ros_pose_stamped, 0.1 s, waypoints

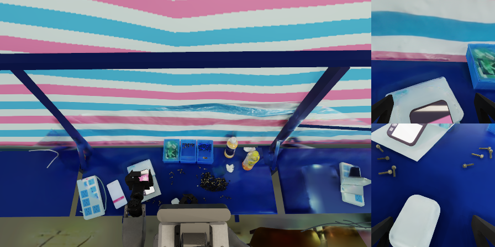R 305 54 18, 52 67 -53, 79 -61 1, 85. L 439 252 142, 92 0 -39, 1 -100 2, 89. Camera 63 20 1421, 46 0 -89, -1 -100 0
right_pose: {position: {x: 0.3049, y: 0.0537, z: 0.0178}, orientation: {x: -0.785, y: -0.387, z: -0.437, w: 0.210}}
right_gripper: {position: 0.0852}
left_pose: {position: {x: 0.4387, y: 0.2521, z: 0.1415}, orientation: {x: 0.833, y: 0.009, z: 0.554, w: 0.004}}
left_gripper: {position: 0.0890}

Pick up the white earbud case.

right_pose: {position: {x: 0.3119, y: 0.0483, z: 0.0189}, orientation: {x: -0.784, y: -0.384, z: -0.441, w: 0.210}}
right_gripper: {position: 0.0300}
